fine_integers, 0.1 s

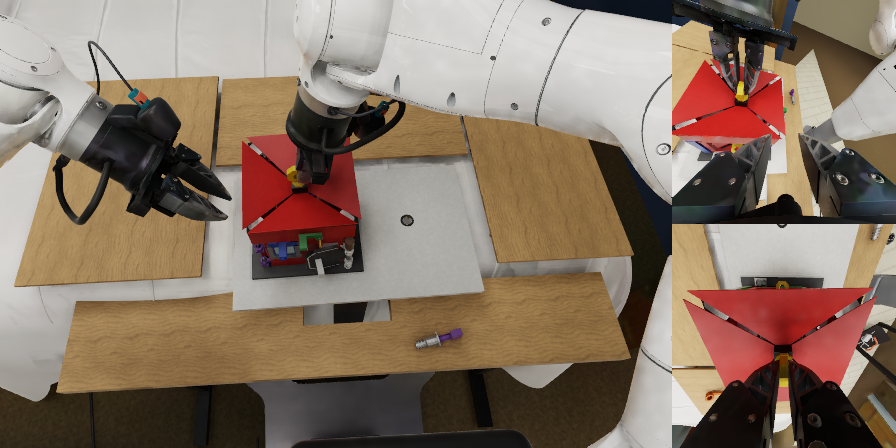R 430 75 219, -2 26 -97, -100 -4 1, 9. L 357 178 255, -22 -71 -67, -94 -2 33, 32. Camera 89 34 735, 44 -2 -90, -4 -100 0
42982,7500,21923,-21254,20474,2876,863,35724,17839,25515,17815,-15186,4028,3247

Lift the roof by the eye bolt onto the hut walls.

43005,7494,21921,-21264,20468,2872,0,33252,16304,28774,16587,-18134,4243,2414
